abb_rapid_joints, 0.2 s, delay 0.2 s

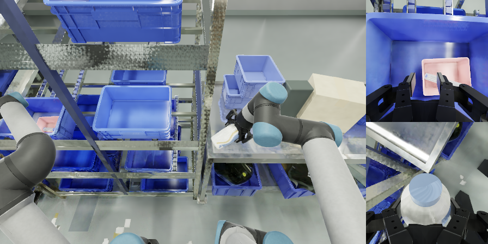R joints -194 -109 116 -105 -75 48, 420 -154 315, 20 22 -95, -85 -45 -28, 68. L joints -133 -38 41 -114 -118 42, 592 922 255, 56 -9 -83, -2 -100 10, 35. Camera -74 65 946, 66 0 -75, 0 -100 0
T_ROB_R: MoveAbsJ [-194.3,-109.2,116.3,-105.4,-75.0,48.1], vmax, fine, tool0;
T_ROB_R: g_MoveTo 68.2;
T_ROB_L: MoveAbsJ [-132.8,-38.2,41.4,-113.7,-117.9,41.5], vmax, fine, tool0;
T_ROB_L: g_MoveTo 35.3;

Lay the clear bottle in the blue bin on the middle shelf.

T_ROB_R: MoveAbsJ [-189.8,-119.0,121.3,-95.9,-67.4,50.0], vmax, fine, tool0;
T_ROB_R: g_MoveTo 28.5;
T_ROB_L: g_MoveTo 35.4;
